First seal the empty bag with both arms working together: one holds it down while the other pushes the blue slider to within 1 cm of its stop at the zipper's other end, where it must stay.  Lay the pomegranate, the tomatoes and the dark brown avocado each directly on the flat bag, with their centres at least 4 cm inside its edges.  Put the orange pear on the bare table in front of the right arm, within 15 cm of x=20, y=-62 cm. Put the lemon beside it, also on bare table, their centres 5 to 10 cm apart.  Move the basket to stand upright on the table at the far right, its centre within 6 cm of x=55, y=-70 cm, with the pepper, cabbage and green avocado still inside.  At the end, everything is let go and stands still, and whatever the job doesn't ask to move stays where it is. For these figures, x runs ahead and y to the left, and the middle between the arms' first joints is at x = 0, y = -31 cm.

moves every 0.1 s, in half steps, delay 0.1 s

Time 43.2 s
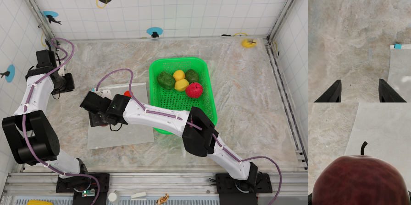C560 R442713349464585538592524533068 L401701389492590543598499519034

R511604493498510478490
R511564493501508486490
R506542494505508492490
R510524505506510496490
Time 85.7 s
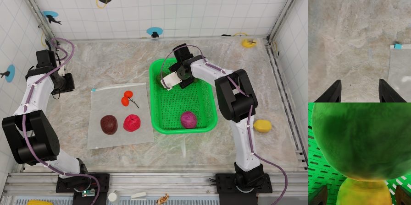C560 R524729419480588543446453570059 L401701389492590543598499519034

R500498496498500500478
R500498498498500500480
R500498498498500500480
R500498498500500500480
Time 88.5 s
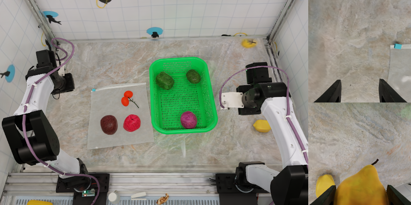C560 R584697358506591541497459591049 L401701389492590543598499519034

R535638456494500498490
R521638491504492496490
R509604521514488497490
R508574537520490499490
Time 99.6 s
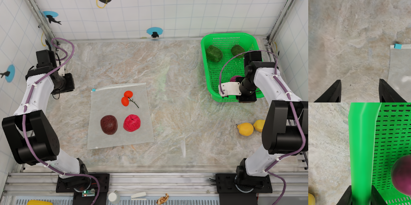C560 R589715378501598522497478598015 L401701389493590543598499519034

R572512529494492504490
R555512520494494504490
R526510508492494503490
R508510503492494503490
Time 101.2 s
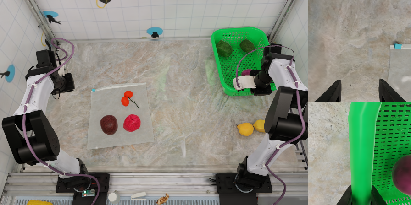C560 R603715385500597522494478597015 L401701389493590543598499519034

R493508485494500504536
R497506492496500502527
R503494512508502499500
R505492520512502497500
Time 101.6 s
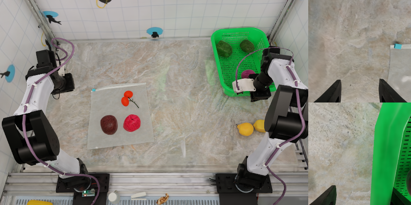C560 R601717381498599514494486599050 L401701389493590543598499519034

R505492520512502497500
R505492520512502497500
R505474516510502497500
R505454512510500497500
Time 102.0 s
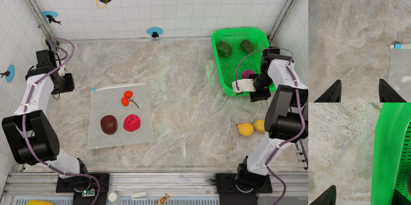C560 R601718381497599514494485599050 L401701389493590543598499519034

R502410496510500497500
R499366482508502497500
R486344443508502497500
R472346406
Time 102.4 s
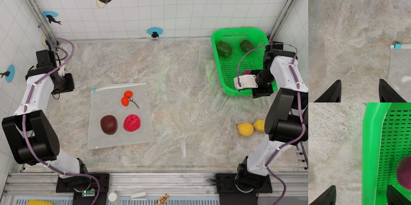C560 R602708382499598519494481598050 L401701389493590543598499519034

R464376381
R462394383492500501500
R470424410492502501500
R475444432492502501500
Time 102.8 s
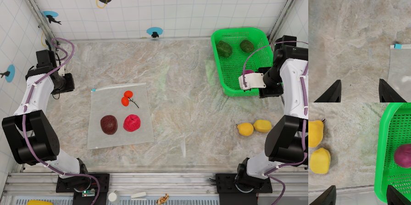C560 R598689368499598522494478597050 L401701389493590543598499519034

R481464457494502500500
R486474475
R489478485
R493478489
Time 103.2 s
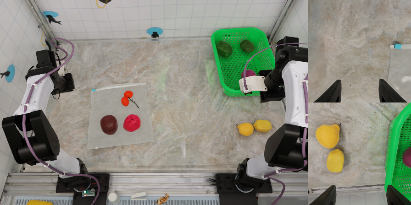C560 R596686362498598518494482598050 L401701389493590543598499519034

R495478492
R496480494
R500486496
R502494498
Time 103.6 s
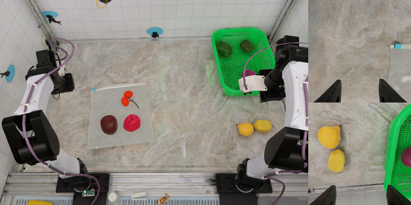C560 R595683361498598519494481598050 L401701389493590543598499519034

hold
hold
hold
hold
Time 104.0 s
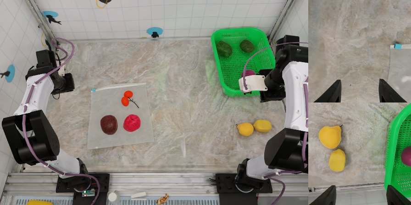C560 R595683361499598519495481598050 L401701389493590543598499519034

hold
hold
hold
hold
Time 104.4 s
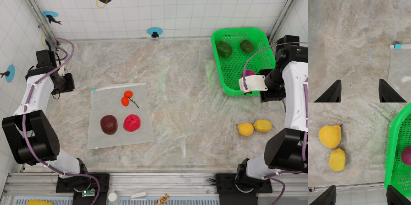C560 R595683361499598519495481598050 L401701389493590543598499519034

hold
hold
hold
hold
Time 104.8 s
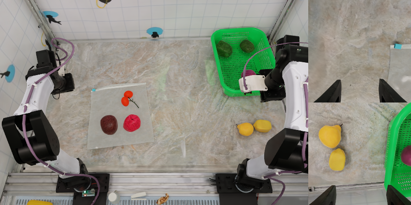C560 R595683361499598519495481598050 L401701389493590543598499519034

hold
hold
hold
hold
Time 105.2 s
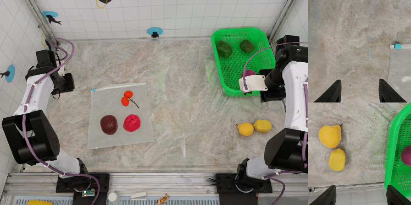C560 R595683361499598519495481598050 L401701389493590543598499519034

done
